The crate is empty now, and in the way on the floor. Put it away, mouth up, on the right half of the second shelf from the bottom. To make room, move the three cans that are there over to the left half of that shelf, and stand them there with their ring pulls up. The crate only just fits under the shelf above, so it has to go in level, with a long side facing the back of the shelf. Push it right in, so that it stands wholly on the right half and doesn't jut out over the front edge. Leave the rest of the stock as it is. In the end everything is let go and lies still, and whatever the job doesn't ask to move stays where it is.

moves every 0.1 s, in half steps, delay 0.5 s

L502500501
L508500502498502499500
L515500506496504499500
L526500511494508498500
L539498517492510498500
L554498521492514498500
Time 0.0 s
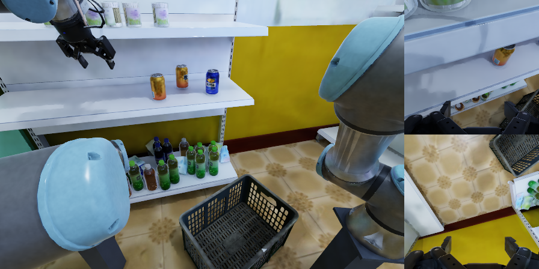C534 R658539422504587548400500509088 L418541412504588548600501491088

L570500524490516497500
L590504527490518497500
L611508527490520499500
L634514525489522501500
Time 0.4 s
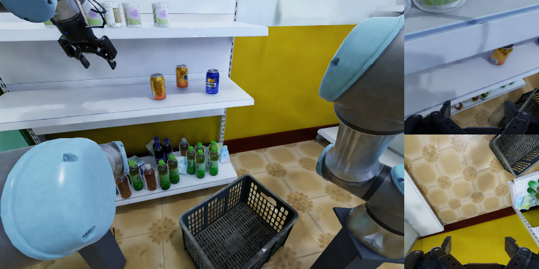C534 R658539422504587548400500509088 L420541412505589546599500489088

L655520518491522502500
L676524508493524502500
L693530494495524503500
L706536475497524503500
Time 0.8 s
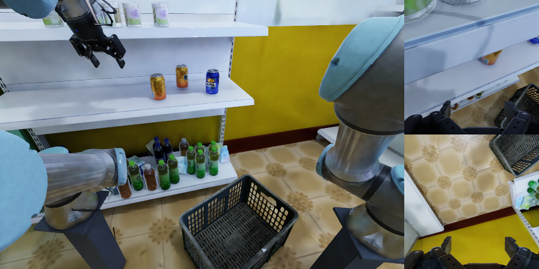C534 R658539422504587548400500509088 L427541415509590542598499483088

L714540456499524504500
L715542438501522502500
L709544421501520502500
L696544409504520501500
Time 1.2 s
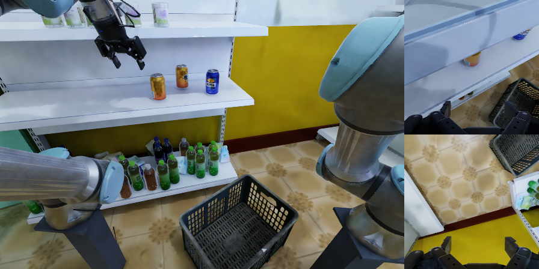C534 R658539422504587548400500509088 L444543418512592538596498474088

L676542404504518501500
L651538405504516499500
L621532416502512499500
L587524435502508499500
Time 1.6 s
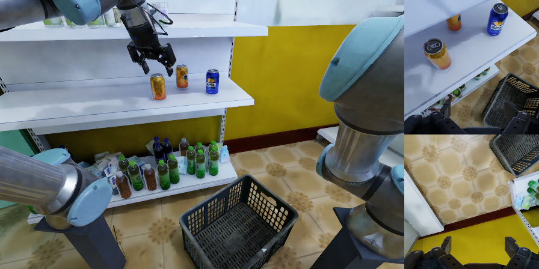C534 R658539422504587548400500509088 L469548414514592535593499464088

L556514455
L532508474
L518504486
L510500494
